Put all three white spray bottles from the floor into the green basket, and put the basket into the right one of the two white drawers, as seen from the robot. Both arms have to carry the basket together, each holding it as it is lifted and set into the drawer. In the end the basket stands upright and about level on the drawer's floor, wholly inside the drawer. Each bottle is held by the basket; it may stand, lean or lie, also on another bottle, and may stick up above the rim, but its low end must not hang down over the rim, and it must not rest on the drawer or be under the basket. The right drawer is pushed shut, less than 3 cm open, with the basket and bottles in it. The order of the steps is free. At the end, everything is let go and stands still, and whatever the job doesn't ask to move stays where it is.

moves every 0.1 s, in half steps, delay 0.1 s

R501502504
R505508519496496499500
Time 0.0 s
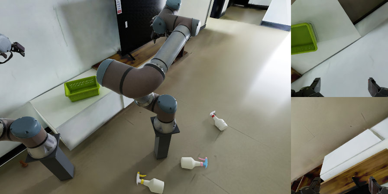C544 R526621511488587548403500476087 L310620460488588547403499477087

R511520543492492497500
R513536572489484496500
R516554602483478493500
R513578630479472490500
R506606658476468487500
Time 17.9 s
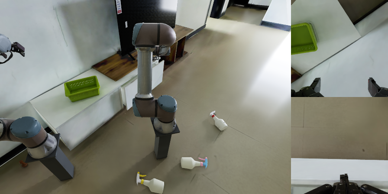C544 R504723570500600501437501422001 L310620460488588547403499477087

R472502521
R469504523
R469502523
R469508523
R472514521
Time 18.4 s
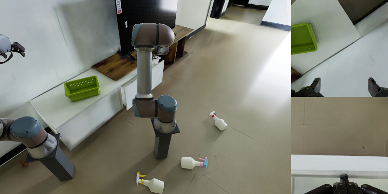C544 R501722572500600501437501422001 L310620460488588547403499477087

R479524514
R486532510
R493538505
R495542503
R502534498
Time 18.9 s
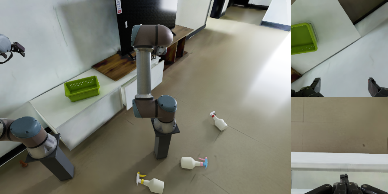C544 R497725575500600501437501422001 L310620460488588547403499477087

R507526493
R512518488
R517512485
R526508480
R531504475
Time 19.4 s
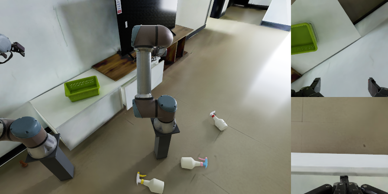C544 R498729574500600501437501422001 L310620460488588547403499477087

R536502472
R540502471
R540502469
R533502475
R533502474
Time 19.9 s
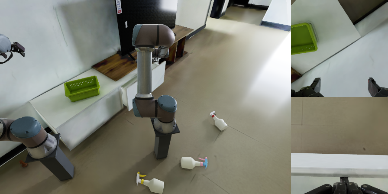C544 R503729570500600501437501422001 L310620460488588547403499477087

R535502474
R538502472
R540502471
R540502469
R533502474
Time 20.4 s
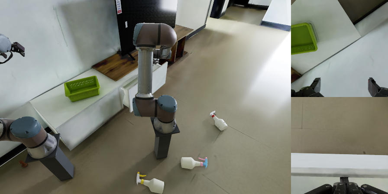C544 R508729566500600501437501422001 L310620460488588547403499477087

R533502474
R533502474
R536502472
R538502470
R540502469
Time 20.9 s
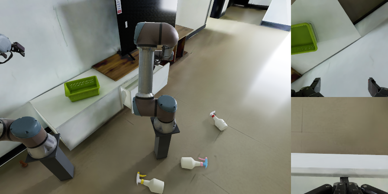C544 R513729562500600501437501422001 L310620460488588547403499477087

R533502474
R533502474
R535502474
R538502472
R540502469
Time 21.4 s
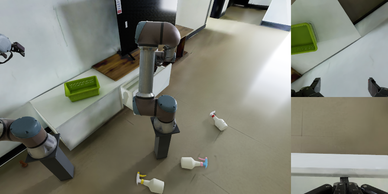C544 R518729558500600501437501422001 L310620460488588547403499477087

R540502469
R533502474
R533502474
R533502474
R536502472
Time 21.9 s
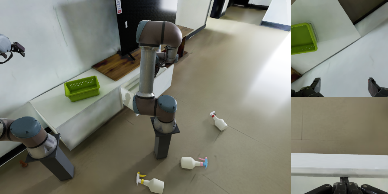C544 R523729554500600501437501422001 L310620460488588547403499477087

R538502470
R540502469
R533502474
R533502474
R533502474
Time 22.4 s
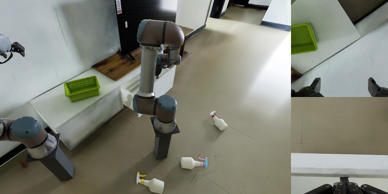C544 R528729550500600501437501422001 L310620460488588547403499477087

R536502470
R538502468
R540502469
R533502474
R533502474
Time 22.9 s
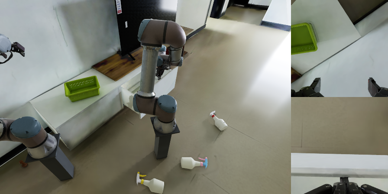C544 R533729546500600501437501422001 L310620460488588547403499477087

R533502474
R536502472
R538502470
R540502469
R533502474
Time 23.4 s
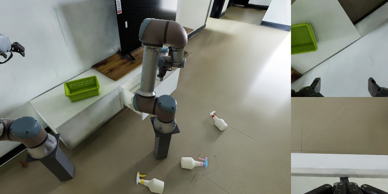C544 R538729542500600501437501422001 L310620460488588547403499477087

R531502475
R526502478
R524502482
R519502485
R512494490
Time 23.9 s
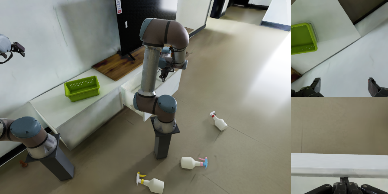C544 R542729539500600501437501422001 L310620460488588547403499477087

R505486495
R500476498
R498466500
R495460503
R495460503
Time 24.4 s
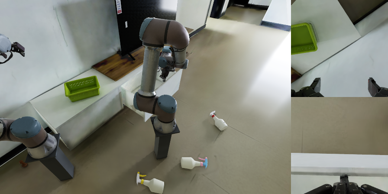C544 R543727538500600501437501422001 L310620460488588547403499477087

R493458505500500500540
R493458505500500500540
R493456505500500500540
R493460505500500500540
R495472503500500500534
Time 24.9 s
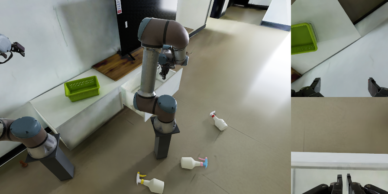C544 R542721539500600501437501422010 L310620460488588547403499477087

R498482502500500500520
R500490502500500500506
R500496500
hold
hold
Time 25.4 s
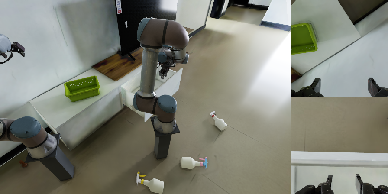C544 R542717539500600501437501422044 L310620460488588547403499477087

hold
R494500501
R479498506500502500500
R455494514500506500500
R425488523500508500500
R393484531500512500500
R358480533500514502500
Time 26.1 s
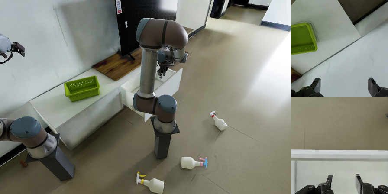C544 R537716541501600501436501423044 L310620460488588547403499477087

R325474533500518502500
R293470530500520502500
R265464520500522502500
R241462506500524500500
R295470499500520500500
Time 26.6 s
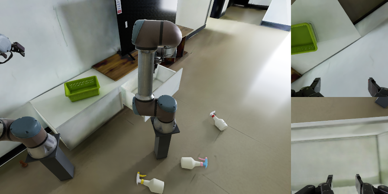C544 R510712546500600501429501430044 L310620460488588547403499477087

R281468485500520500500
R268466468500522500500
R241460447498524500500
R291468452498520500500
R278466433498520500500
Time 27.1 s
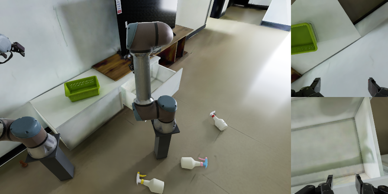C544 R475706543500600501421501438044 L310620460488588547403499477087

R272464414498522500500
R253460392500524500500
R305470408500518500500
R304468393500520500500
R310468382498518500500
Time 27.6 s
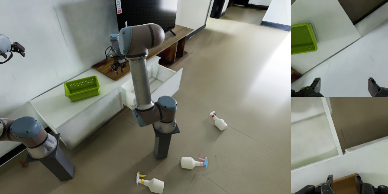C544 R442700531501600501415501447044 L310620460488588547403499477087

R307466367498520500500
R313466356498520500500
R329468357498518500500
R355472368500516500500
R384478389500514500500
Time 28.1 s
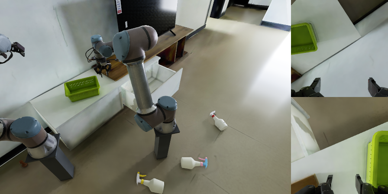C544 R414695512501600501410501456044 L310620460488588547403499477087

R418486416500510500500
R447492446500506500500
R471498468
R485500483
R493502493
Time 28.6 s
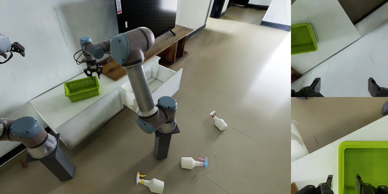C544 R402692501501600501408501460044 L310620460488588547403499477087

R496502497
R498504498
R498504500
R498504500
R500504500
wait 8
L508514512496500497500
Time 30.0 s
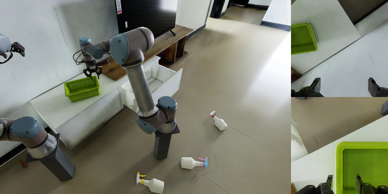C544 R401692500501600501408501460044 L310620460488588547403499477087

L532554538487498492500
L566616575472496485500
L605688604455492478500
L591668590459494480500
L616716590449490479500
L634754577439486477500
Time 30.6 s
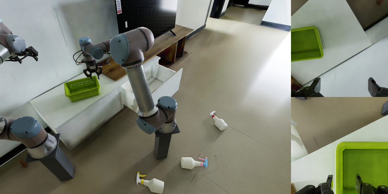C544 R401693500501600501408501460044 L320637470494594534403503475087

L610712557450486483500
L623740541444484484500
L621744518441482487500
L594692507455486492500
L587682493456484494500
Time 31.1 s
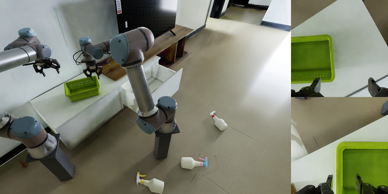C544 R401693500501600501408501460044 L338671479502600506406504467087

L565640487466488496500
L545598488476490498500
L528562491484494499500
L515534495490496498500
L509518497
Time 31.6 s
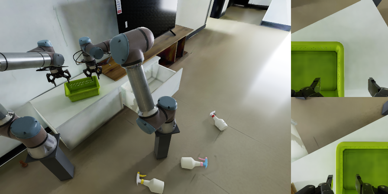C544 R401693500501600501408501460044 L347690478504599490408500461087

L504510499
L502504500
hold
hold
hold
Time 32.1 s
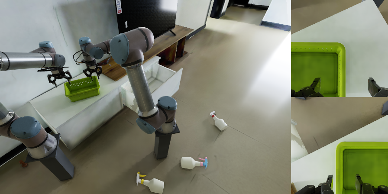C544 R401693500501600501408501460044 L348692478505599488408500460087

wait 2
R499508504 L502510500500500500460
R501516508500498500500 L504518501500498500460
R500524512500496500500 L506526501500496500460
R502530513 L506530499
R502532513 L506530499500496502467
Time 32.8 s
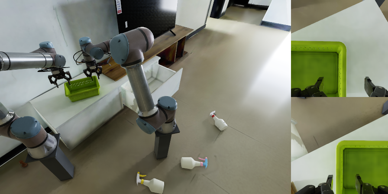C544 R401693501501600501408501460044 L348693478505599488409500459070

R502532511498496500500 L506530499500498502481
R501530508 L504528499500498500495
R501528506 L502526498
R501528504 L502524498
R501526504 L503522496
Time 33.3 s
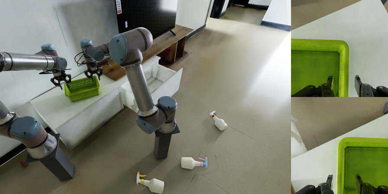C544 R401697502501600501409501458044 L349697479505599488409500458044

R502522502 L503518496
R502520502 L503516496
R500518500 L503516496
R500518500 L503514496
R500518500 L501514496
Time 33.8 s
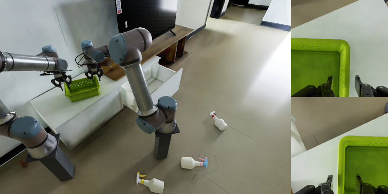C544 R401700503500600501409501458044 L349700478505599488409500458044

R500516500 L501512496
R500516500 L500512498
R500514500 L500512498
R500514498 L500510498
R502514498 L501510496
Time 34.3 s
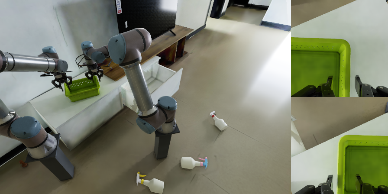C544 R401701503500600501409501458044 L349701478506599488409500458044

R502514498 L501510496
R502514498 L501510496
R500514500 L503510496
R500514500 L503510496
R500514500 L503510496
